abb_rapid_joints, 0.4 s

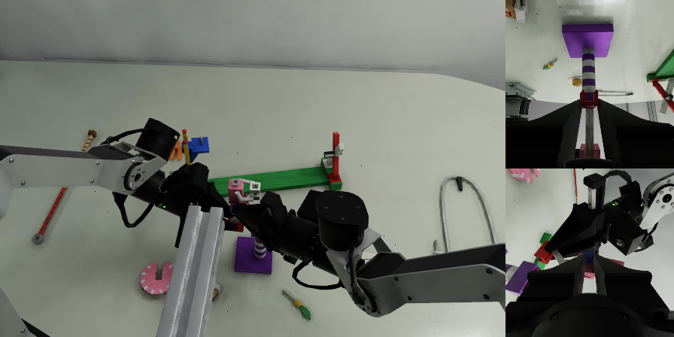R joints 43 84 23 49 -16 78, 252 13 180, 49 84 -22, -1 26 97, 9. L joints -22 97 51 -15 48 55, 276 32 118, 1 -81 -58, 100 0 2, 17. Camera -122 -37 708, 66 5 -75, 8 -100 0
T_ROB_R: MoveAbsJ [43.4,84.5,22.9,49.0,-16.1,78.3], vmax, fine, tool0;
T_ROB_R: g_MoveTo 9.1;
T_ROB_L: MoveAbsJ [-22.2,97.4,51.4,-15.0,48.0,54.7], vmax, fine, tool0;
T_ROB_L: g_MoveTo 17.4;

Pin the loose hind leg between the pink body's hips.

T_ROB_R: MoveAbsJ [43.4,84.5,22.9,49.1,-16.0,78.2], vmax, fine, tool0;
T_ROB_R: g_MoveTo 19.7;
T_ROB_L: MoveAbsJ [-22.2,97.4,51.4,-15.0,48.0,54.6], vmax, fine, tool0;
T_ROB_L: g_MoveTo 29.2;
